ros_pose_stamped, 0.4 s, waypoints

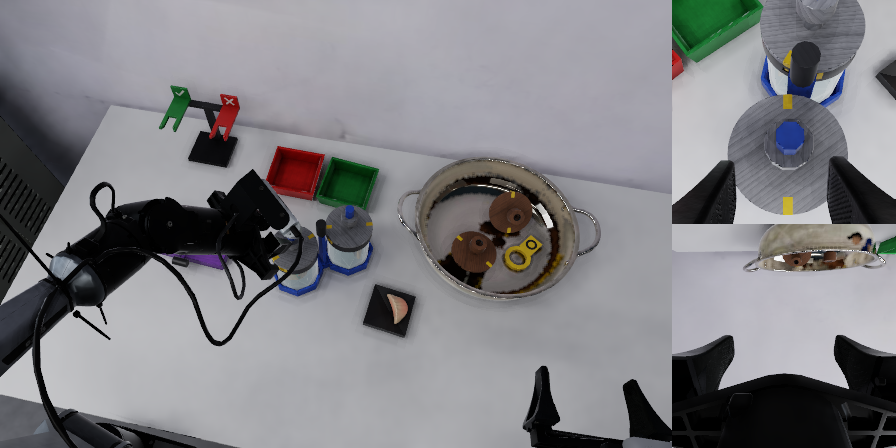R 192 -286 185, 98 6 -18, -6 100 2, 100. L 320 143 169, 45 -41 -79, -68 -74 0, 39. Camera 22 -10 796, 47 10 -88, 20 -98 0
right_pose: {position: {x: 0.1918, y: -0.2861, z: 0.1855}, orientation: {x: -0.014, y: 0.767, z: 0.028, w: 0.641}}
right_gripper: {position: 0.0998}
left_pose: {position: {x: 0.3202, y: 0.1429, z: 0.1687}, orientation: {x: 0.882, y: -0.345, z: 0.300, w: 0.115}}
left_gripper: {position: 0.0390}

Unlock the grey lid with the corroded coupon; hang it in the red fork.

left_pose: {position: {x: 0.3374, y: 0.1210, z: 0.1388}, orientation: {x: 0.877, y: -0.355, z: 0.300, w: 0.120}}
left_gripper: {position: 0.0386}
